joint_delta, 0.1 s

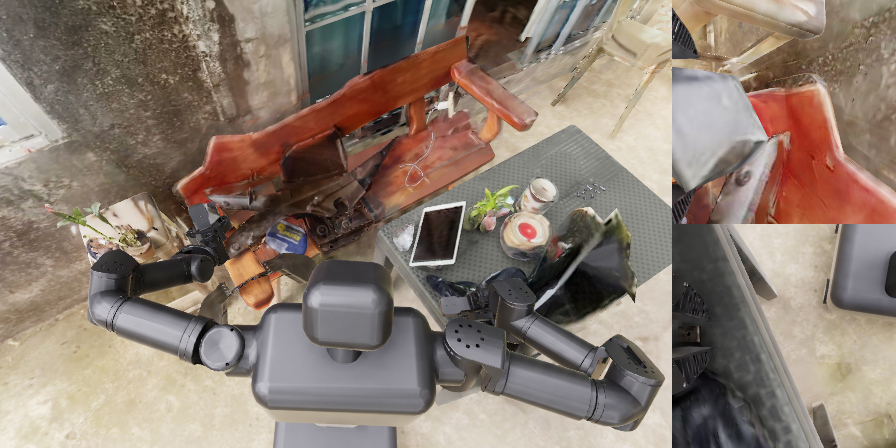R joints -74 -108 110 -143 14 28 59, 200 -387 21, 0 1 -100, 99 16 0, 21. L joints 79 105 37 -112 109 -25 51, 491 470 43, 69 38 -61, 48 -88 -1, 94. Camera -151 22 1223, 49 0 -87, 3 -100 1

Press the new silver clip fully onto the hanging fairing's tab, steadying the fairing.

R501503502503501503496499 L450440501437467548536500
